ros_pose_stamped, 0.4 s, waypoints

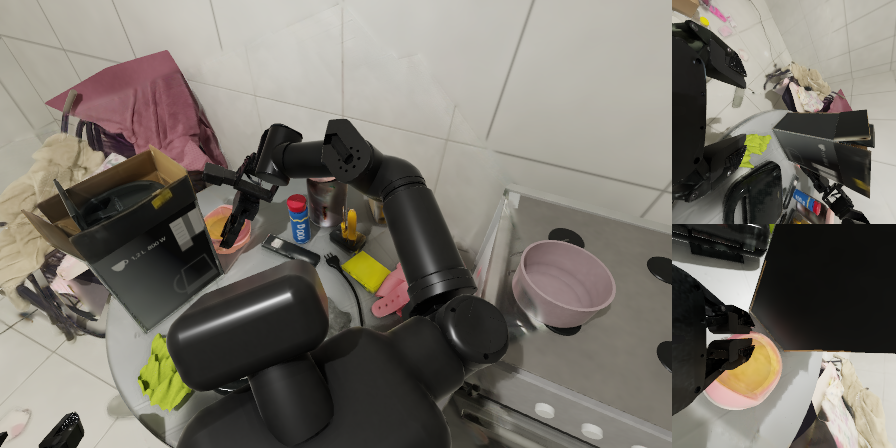R 602 -29 55, 9 58 -81, 93 -34 -14, 8. L 270 353 178, 80 -17 -57, -22 -97 -3, 82. Camera -111 20 808, 60 -33 -73, -50 -87 -1
right_pose: {position: {x: 0.6017, y: -0.0286, z: 0.0553}, orientation: {x: -0.792, y: -0.528, z: -0.206, w: 0.227}}
right_gripper: {position: 0.0078}
left_pose: {position: {x: 0.2705, y: 0.3530, z: 0.1780}, orientation: {x: 0.881, y: -0.105, z: 0.460, w: 0.040}}
left_gripper: {position: 0.0824}

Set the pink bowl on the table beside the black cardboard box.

right_pose: {position: {x: 0.6024, y: -0.0280, z: 0.0557}, orientation: {x: -0.792, y: -0.528, z: -0.207, w: 0.226}}
right_gripper: {position: 0.0305}
